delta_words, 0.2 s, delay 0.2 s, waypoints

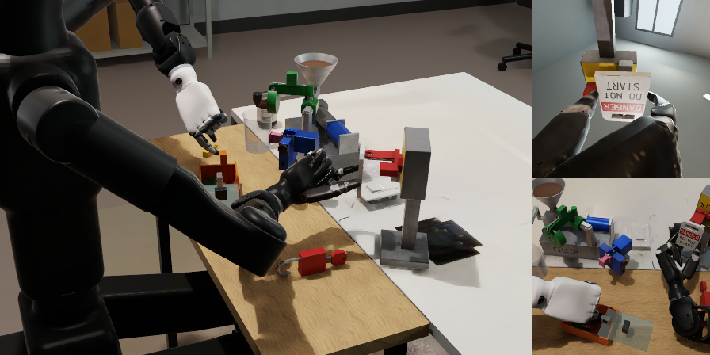R 175 624 1143, 92 -34 -20, 21 0 98, 59, tips 16 77 172, 15 148 190, 6 91 124, -9 97 116, -31 110 118. L -108 643 1317, 47 87 18, 14 13 -98, 45, tips -13 90 164, -13 154 170, -3 111 116, 11 112 111, 34 113 109. Camera 768, 0 48 88, 100 0 0

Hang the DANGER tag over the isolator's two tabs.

R right 2 down 1 away 1 ccw 1 tipleft 1 close 46t500500500i500500500 L right 1 down 1 away 1 tipaway 0 open 6t500501500i500499500
